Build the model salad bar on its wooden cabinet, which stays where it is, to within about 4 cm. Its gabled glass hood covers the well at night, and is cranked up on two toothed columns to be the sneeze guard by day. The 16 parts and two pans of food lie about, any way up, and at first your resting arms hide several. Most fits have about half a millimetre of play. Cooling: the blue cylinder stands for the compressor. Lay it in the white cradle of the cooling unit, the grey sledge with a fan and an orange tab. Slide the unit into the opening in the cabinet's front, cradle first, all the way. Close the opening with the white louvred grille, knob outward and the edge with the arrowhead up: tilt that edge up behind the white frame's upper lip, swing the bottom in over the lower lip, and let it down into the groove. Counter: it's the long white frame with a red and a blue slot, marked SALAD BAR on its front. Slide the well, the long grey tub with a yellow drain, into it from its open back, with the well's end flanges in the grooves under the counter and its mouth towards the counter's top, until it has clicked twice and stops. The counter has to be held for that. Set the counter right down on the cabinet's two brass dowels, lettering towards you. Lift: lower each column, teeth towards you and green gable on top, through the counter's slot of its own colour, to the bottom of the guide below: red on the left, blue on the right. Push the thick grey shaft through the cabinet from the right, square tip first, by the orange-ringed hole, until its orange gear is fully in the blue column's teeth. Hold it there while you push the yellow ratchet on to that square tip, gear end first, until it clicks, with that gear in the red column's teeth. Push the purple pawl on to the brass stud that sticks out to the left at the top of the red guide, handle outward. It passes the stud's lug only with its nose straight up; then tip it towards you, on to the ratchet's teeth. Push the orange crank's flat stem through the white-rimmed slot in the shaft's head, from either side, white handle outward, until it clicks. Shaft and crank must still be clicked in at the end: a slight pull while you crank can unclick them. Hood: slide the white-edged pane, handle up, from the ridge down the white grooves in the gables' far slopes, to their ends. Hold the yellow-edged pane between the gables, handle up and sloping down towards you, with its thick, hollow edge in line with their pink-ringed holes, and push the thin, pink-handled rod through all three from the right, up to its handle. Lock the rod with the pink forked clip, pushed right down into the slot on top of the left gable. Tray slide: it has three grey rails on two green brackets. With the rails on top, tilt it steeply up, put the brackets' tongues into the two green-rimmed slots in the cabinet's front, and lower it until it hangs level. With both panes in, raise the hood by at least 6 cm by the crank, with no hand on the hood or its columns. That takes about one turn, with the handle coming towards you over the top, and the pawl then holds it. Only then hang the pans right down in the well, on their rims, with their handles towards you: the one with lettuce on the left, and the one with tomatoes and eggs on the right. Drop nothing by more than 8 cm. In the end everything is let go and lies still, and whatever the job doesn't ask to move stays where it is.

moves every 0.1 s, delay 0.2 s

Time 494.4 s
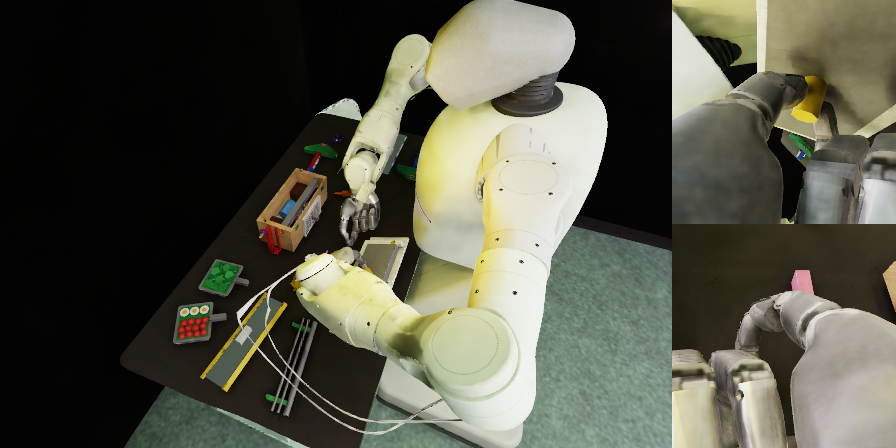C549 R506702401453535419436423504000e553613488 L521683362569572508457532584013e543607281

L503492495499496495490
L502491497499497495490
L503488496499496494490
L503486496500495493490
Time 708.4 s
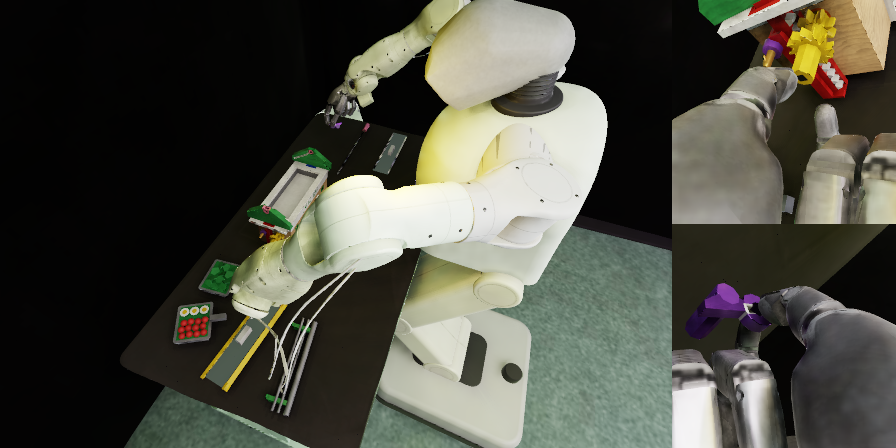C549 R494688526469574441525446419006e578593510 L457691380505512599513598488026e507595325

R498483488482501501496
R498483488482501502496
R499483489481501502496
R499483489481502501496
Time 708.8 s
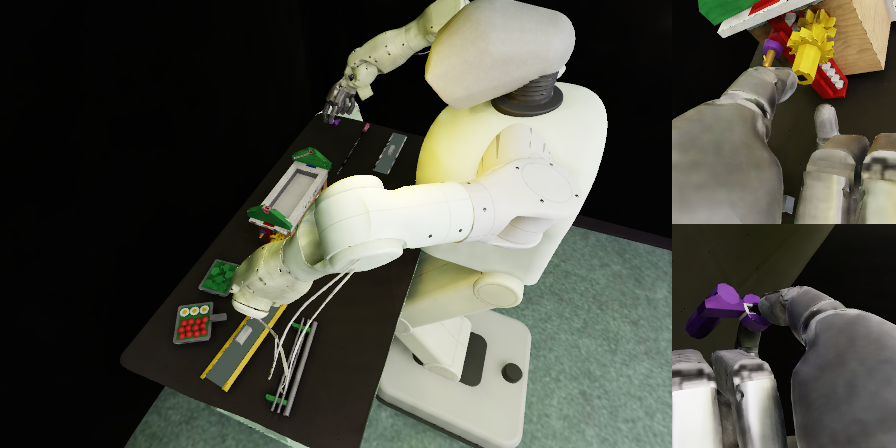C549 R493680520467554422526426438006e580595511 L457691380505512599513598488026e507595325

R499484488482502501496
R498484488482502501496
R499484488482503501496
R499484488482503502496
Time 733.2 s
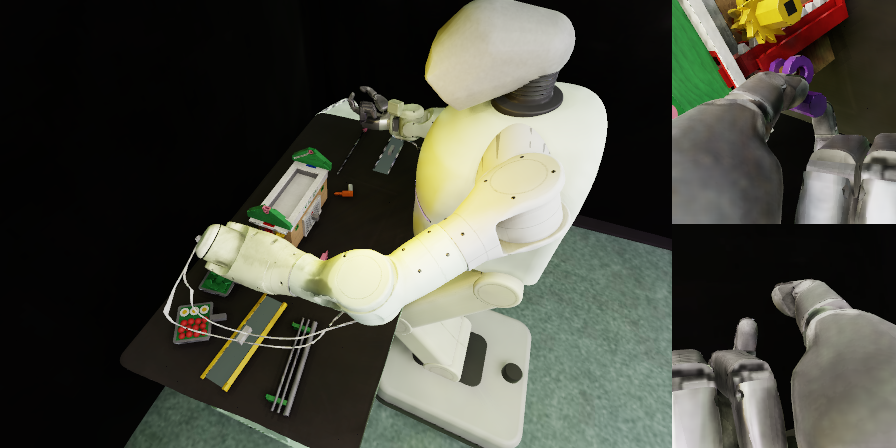C549 R518655529446436555583449522023e639658483 L442688391547574547412538528012e513630321

L501500503
L501500503
L501500504
L501500504
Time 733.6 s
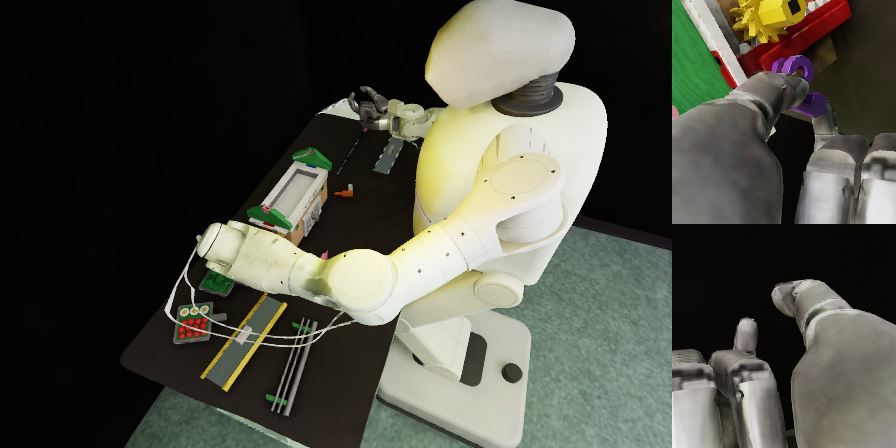C549 R518655529446436555583449522023e639658483 L443688392547574548412538528012e513630321

L501500504
L501500504
L501500504
L501500503
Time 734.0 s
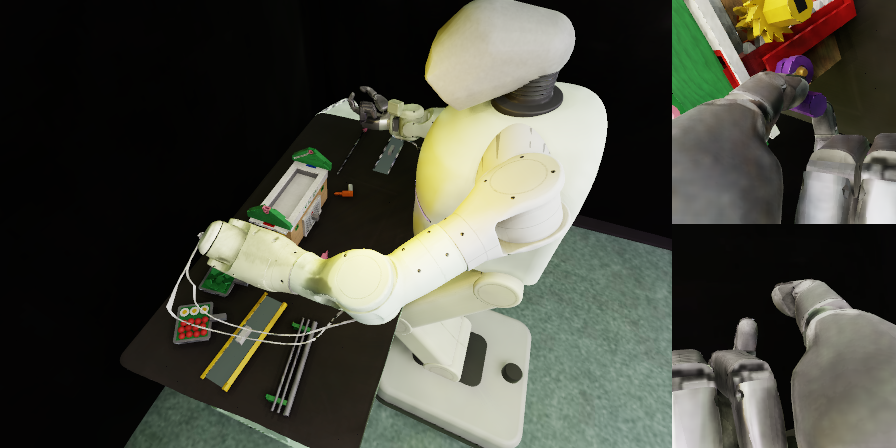C549 R518655529446436555583449522023e639658483 L443688393547574547412538528012e513630321

L502500503
L502500504
L501500503
L500500500
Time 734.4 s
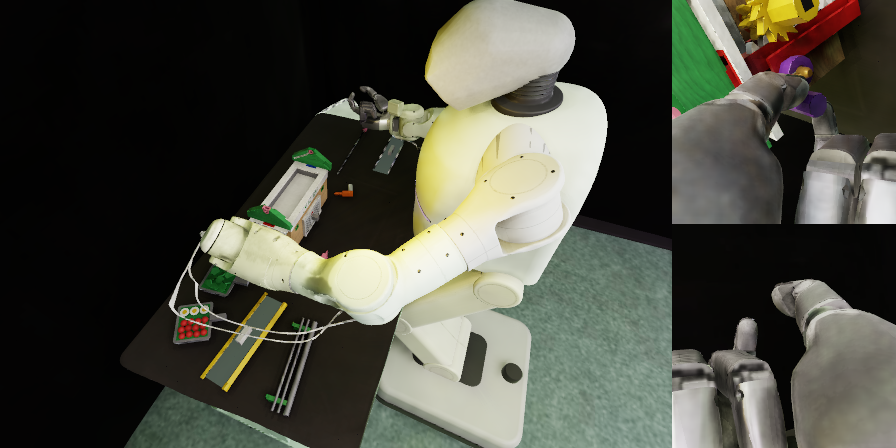C549 R518655529446436555583449522023e639658483 L443688394547574547412538528012e514630321

hold
hold
hold
L502500500502500507491
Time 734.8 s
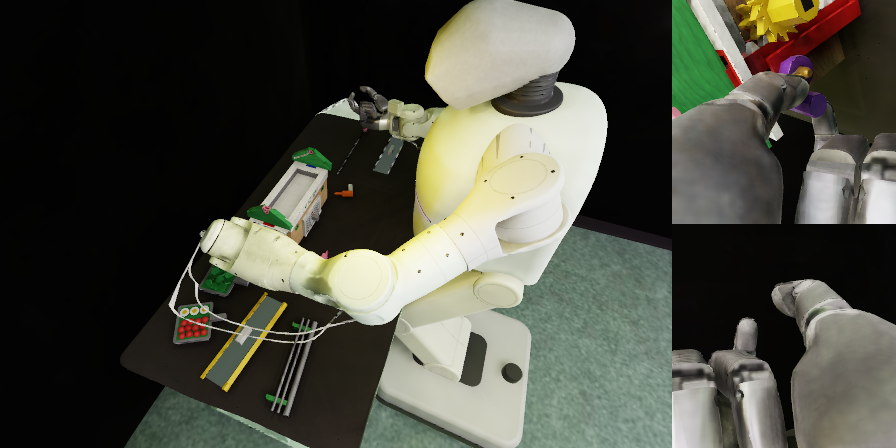C549 R518655529446436555583449522024e639658483 L443688394547574548412538528012e514630320

L503499500505500514491
L503500499507500516491
L504500499507500516491
L504500498507500516491
L504500498507500515491
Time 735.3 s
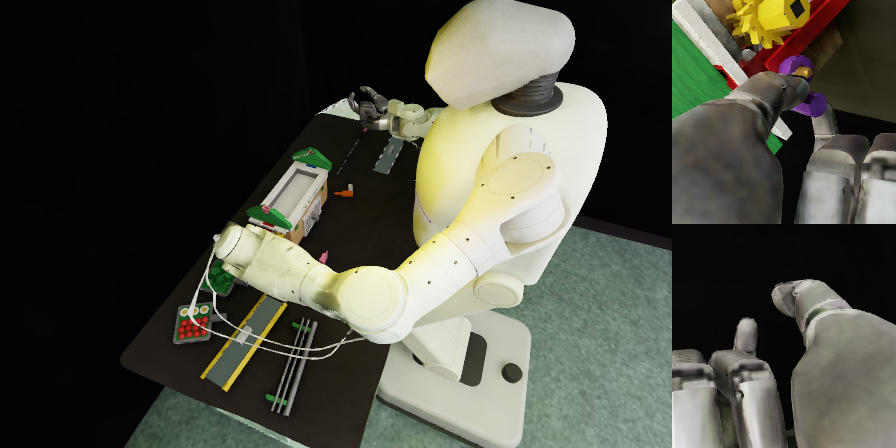C549 R518655529446436555583449522024e639658483 L444688394532578553406518530012e518632313

L504501499506500515491
L504501499506501516491
L504501498507501516491
L504501498507500515491
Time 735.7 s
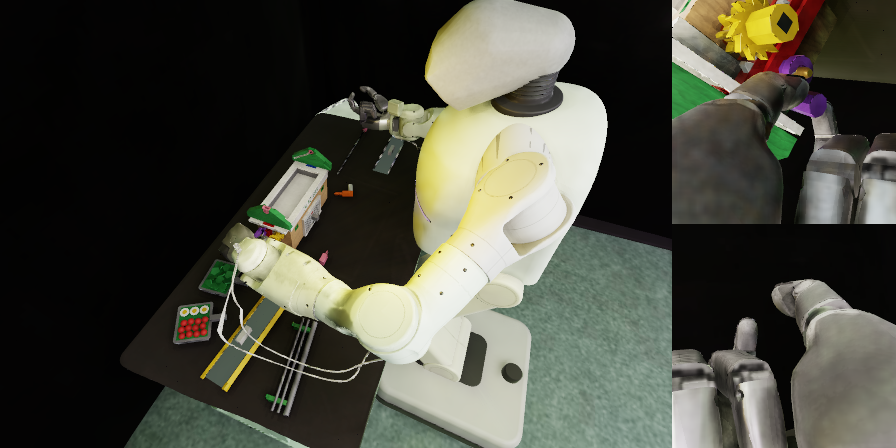C549 R518655529446436555583449522024e639658483 L445688393513578561405491531012e523633306

L505502499507500515491
L504502499506500516491
L503501499503500509491
L502501500
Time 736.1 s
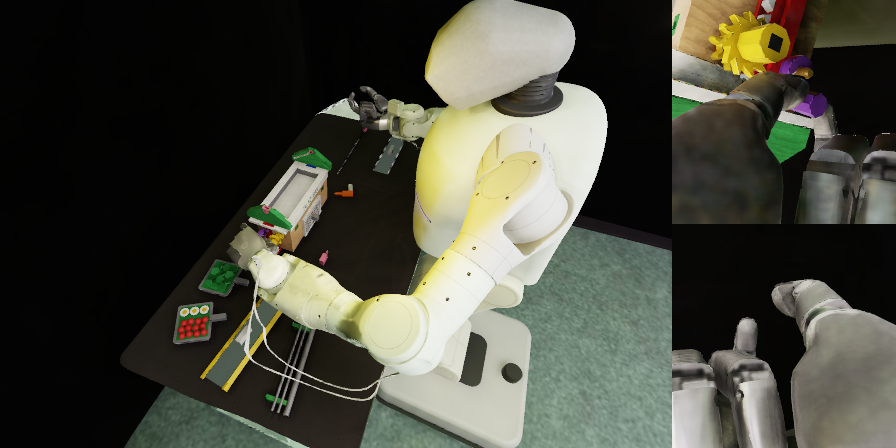C549 R518655529446436555583449522024e639658483 L447688393494572569410466528012e527636303

hold
hold
L501501500500501499515
L501501500500501499515
L501500500500500500511
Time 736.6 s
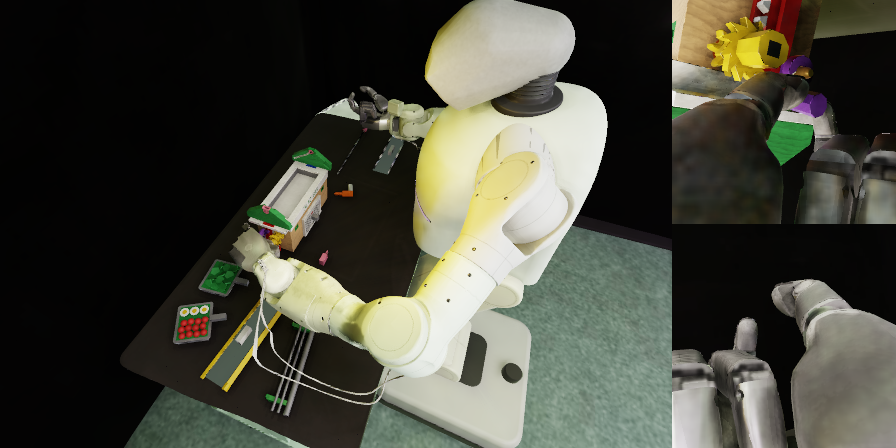C549 R518655529446436555583449522024e639658483 L447688393491571570412461528012e528636303

hold
hold
hold
hold
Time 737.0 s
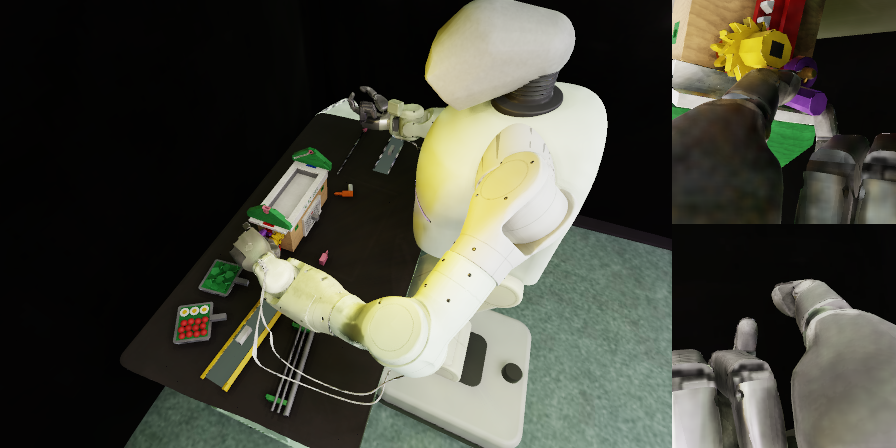C549 R518655529446436555583449522024e639658483 L447688393491570570412461528022e528636302

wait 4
L501493491
L501485482
L501482479
L502482480
L501489489
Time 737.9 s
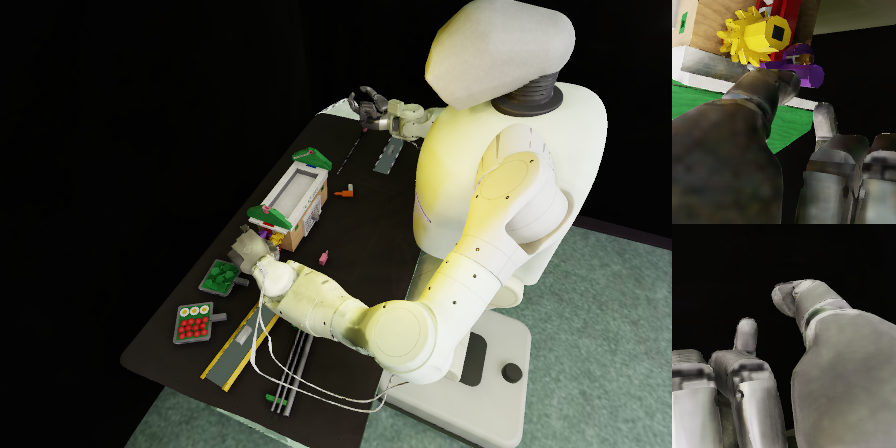C549 R518655529446436555583449522024e639658483 L448684388491571570412461528022e530634299

L500497497
hold
hold
R498499497501500500500e499500500
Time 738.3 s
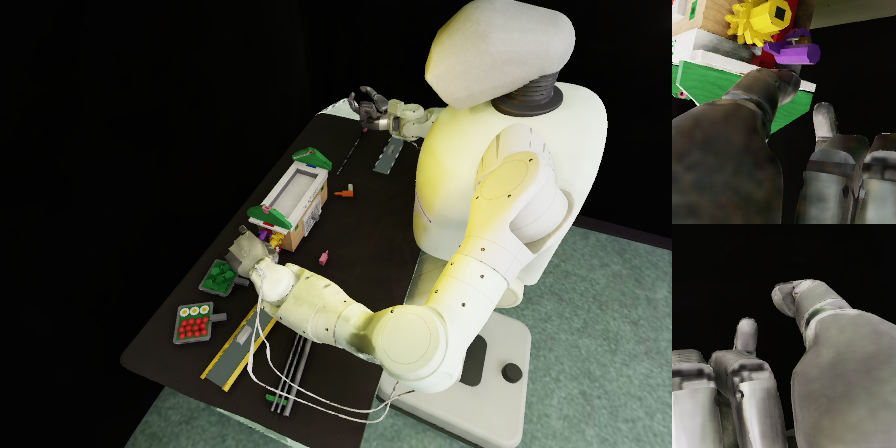C549 R518655529446436555583449522024e639658484 L448680384491571570412461528022e531631296

R493494490504498500500e496501502
R486488481508494501500e493500504
R479483471512491501500e489500507
R475478462516489501500e486500510
R473475453520488502500e484499511
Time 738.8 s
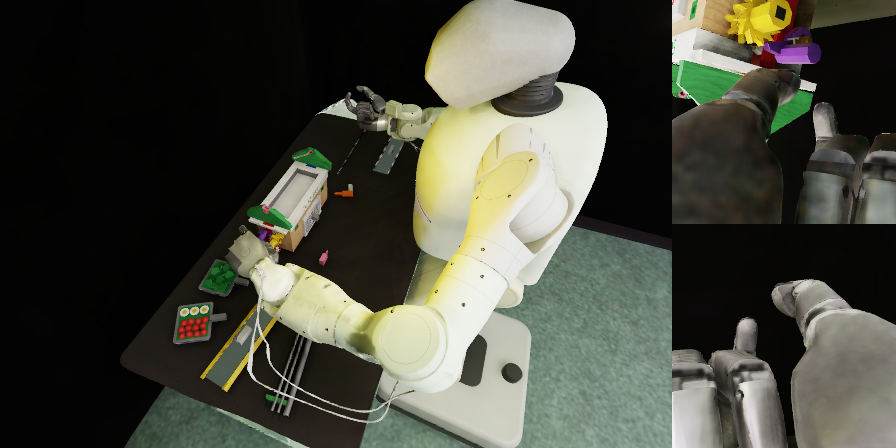C549 R513652522443432546582447522024e637658485 L448680384491571570412461528022e531631296

R473474445523486503500e481498513
R475475439525484503500e480496514
R479478434527484504500e480495514
R484482431529484505500e479494514
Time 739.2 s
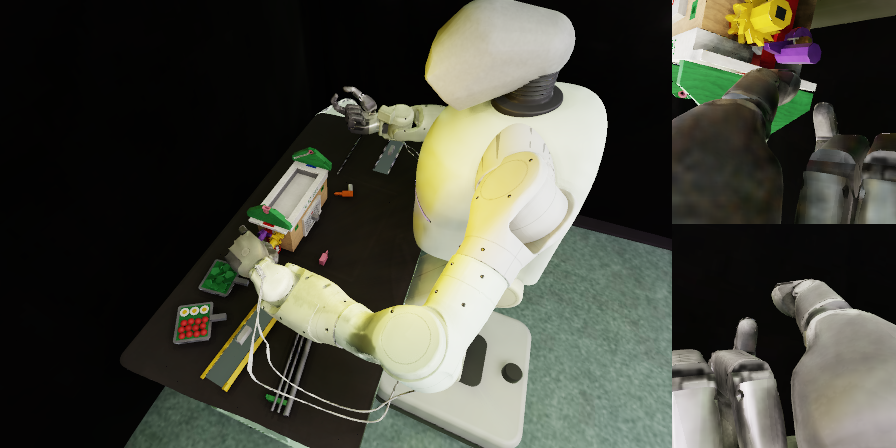C549 R502642500440421510579443521024e630657490 L448680384491571570412461528022e531631296

R489487430530484505500e479492515
R494493432531484505500e480490515
R499499435531484505500e481489514
R503506441531485505500e483489513
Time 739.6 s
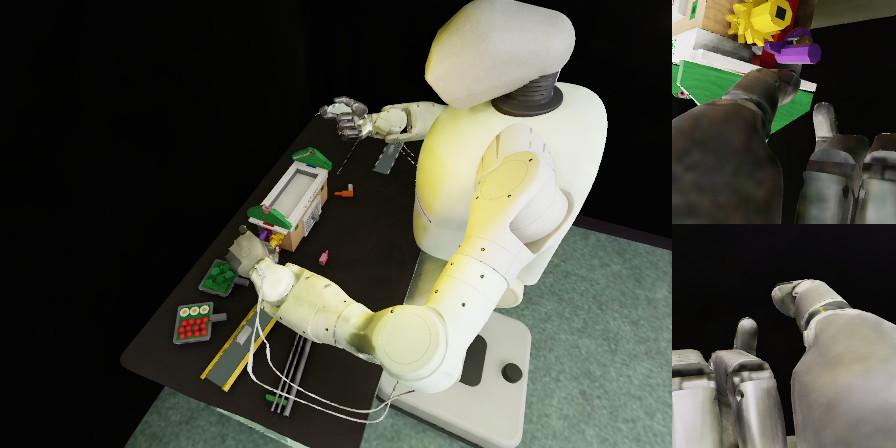C549 R496636470449423461579440514024e621654496 L448680384491571570412461528022e531631296

R506511448530487505500e484488512
R508515456528488505500e486488512
R509518464526489505500e487488510
R509519472523491505500e489489509
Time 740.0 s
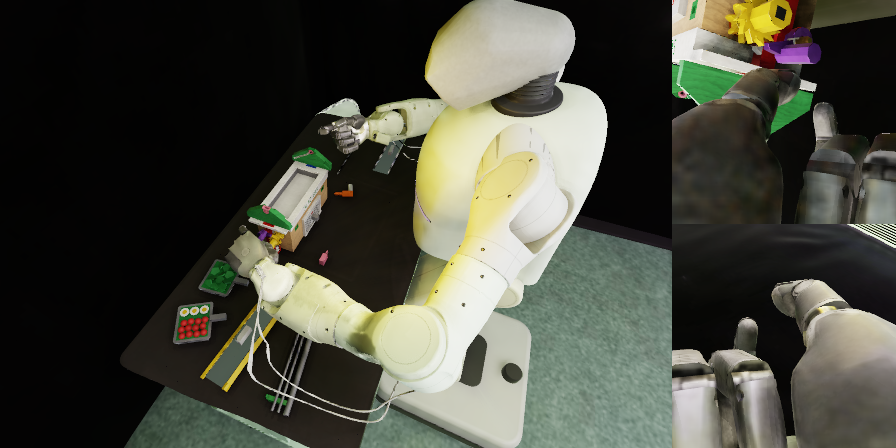C549 R498639445467448421582443504024e613650501 L448680384491571570412461528022e531631296

R509518479520492504500e492490508
R507516485516494503500e493492506
R505512490511496502500e495494504
R503506495507498501500e497497502
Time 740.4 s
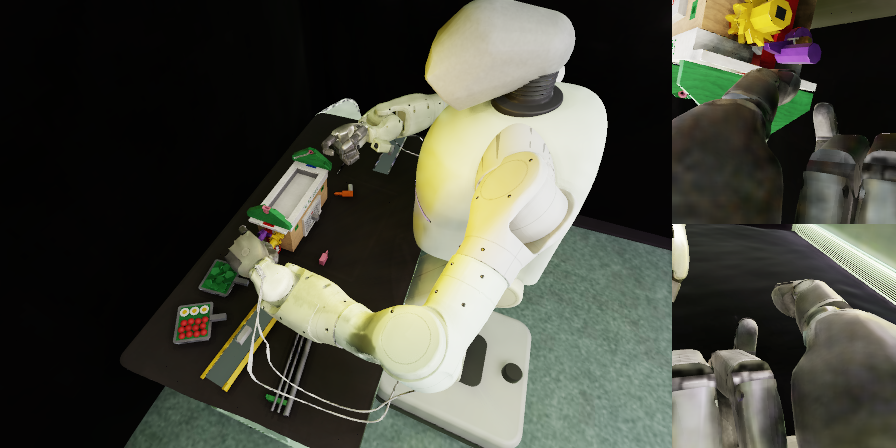C549 R502648434481475405585448497024e609645505 L448680384491571570412461528022e531631296

R501502499503499501500e499499501
hold
hold
hold
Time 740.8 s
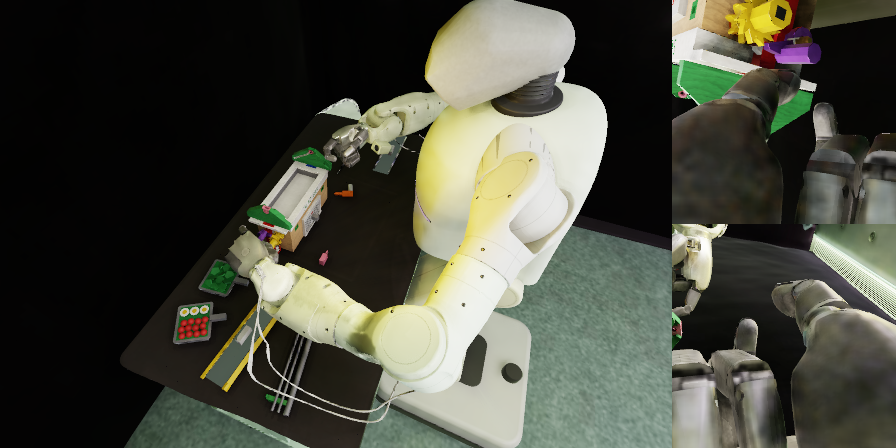C549 R503650432484483403586450495024e608644506 L448680384491571570412461528022e531631296

hold
R500502499501499500500e499500500
R502507496505498500500e498498501
R505514493510497501500e496496503
R507521492515495502500e495493504
R508527493519493503500e493491505
